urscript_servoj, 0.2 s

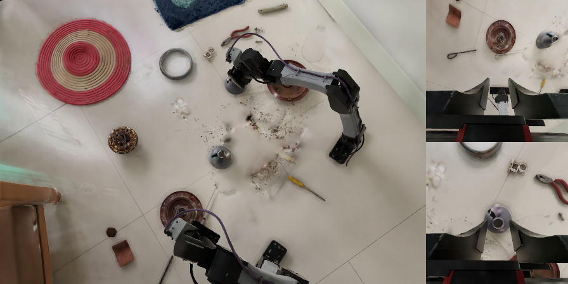R joints 6 122 92 -16 0 0, 543 -250 88, 70 8 -71, 11 -99 0, 55. L joints 12 86 110 -87 6 8, 277 359 311, 46 0 -89, 4 -100 3, 47. Camera 298 264 1391, 12 -17 -98, -81 -59 0
servoj([0.1061, 2.1210, 1.6089, -0.2868, -0.0004, 0.0018]) # right
rq_move(95) # right
servoj([0.2179, 1.5062, 1.9113, -1.5124, 0.1056, 0.1466]) # left
rq_move(117) # left

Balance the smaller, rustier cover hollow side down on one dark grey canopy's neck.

servoj([0.1062, 1.9975, 1.5820, -0.3863, 0.0004, 0.0022]) # right
rq_move(93) # right
servoj([0.3367, 1.5784, 1.8284, -1.3241, 0.3044, 0.0116]) # left
rq_move(120) # left
